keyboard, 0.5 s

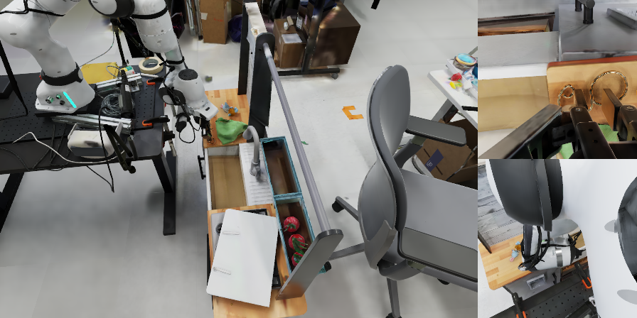R -136 980 883, 15 99 0, -6 1 100, 23. Camera 1160, 0 79 61, 100 0 0

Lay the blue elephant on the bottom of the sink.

> d30 r39 w70 e15 z63
